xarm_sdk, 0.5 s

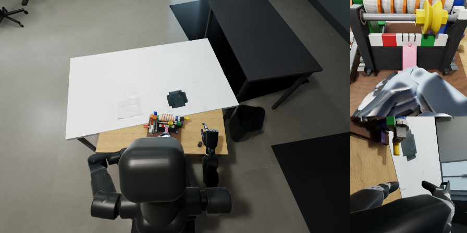R 408 -232 165, 84 33 -44, 49 -10 86, 34, tips -22 104 165, -24 158 181, -27 98 112, -46 102 113, -63 103 107. L 422 -10 45, 72 -11 -69, -12 -99 3, 29, tips 47 108 158, 49 162 162, 42 111 103, 62 113 95, 77 117 89. Camera -27 -37 1125, 47 -3 -88, -4 -100 2
right.set_servo_cartesian([408.4, -232.1, 165.2, 116.9, -14.2, 104.4])
right.set_gripper_position(412)
right.move_thumb(-22.5, 103.6, 164.7)
right.move_index(-24.4, 157.9, 181.5)
right.move_middle(-27.0, 97.6, 111.9)
right.move_ring(-46.4, 102.4, 113.5)
right.move_little(-63.5, 102.8, 107.1)
left.set_servo_cartesian([422.3, -10.1, 45.0, 177.5, -46.7, -5.2])
left.set_gripper_position(343)
left.move_thumb(47.0, 108.3, 158.5)
left.move_index(49.5, 161.6, 162.4)
left.move_middle(42.0, 110.9, 102.5)
left.move_ring(61.7, 112.8, 95.1)
left.move_little(77.4, 117.1, 89.0)

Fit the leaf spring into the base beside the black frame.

right.set_servo_cartesian([408.4, -231.9, 165.3, 116.9, -14.2, 104.5])
right.set_gripper_position(468)
right.move_thumb(-22.5, 103.7, 164.6)
right.move_index(-24.3, 157.2, 181.4)
left.set_servo_cartesian([422.3, -9.2, 40.3, 177.7, -46.2, -5.2])
left.set_gripper_position(0)
left.move_thumb(47.1, 108.0, 158.5)
left.move_index(49.5, 161.5, 162.4)
left.move_ring(61.6, 112.9, 95.0)
